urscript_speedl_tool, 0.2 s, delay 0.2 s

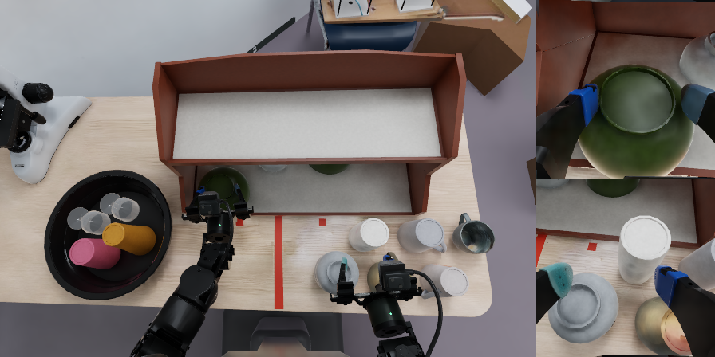R 162 692 22, -4 63 78, 100 -2 7, 76. L -164 758 200, -8 39 92, 100 -2 9, 71. Camera 850, -5 96 28, 100 6 0

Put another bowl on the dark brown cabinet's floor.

speedl(in_tool([-0.040, -0.036, -0.021, 0.12, 0.06, -0.11]), a=5) # right
rq_move(42) # right
speedl(in_tool([-0.006, 0.002, 0.047, 0.04, 0.01, -0.01]), a=5) # left
rq_move(173) # left
